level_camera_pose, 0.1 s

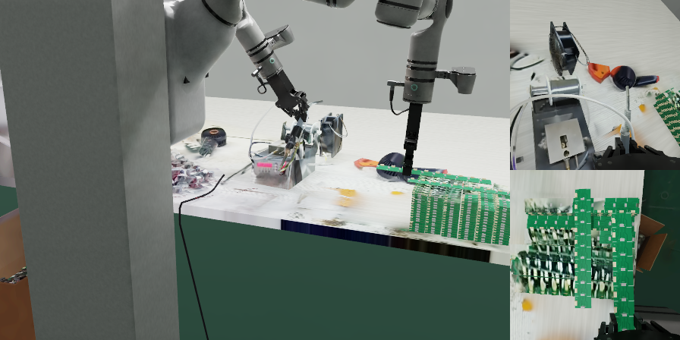R 313 351 1151, -5 100 1, -29 0 -96, 30. L 114 307 1427, 53 84 11, 65 -32 -69, 13. Camera 487, 0 30 95, 100 0 0
R578588538495600501471500404030 L528577607553584511565468431013

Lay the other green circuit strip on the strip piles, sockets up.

R589591536495600503469501405010 L527578606552585511565469430000
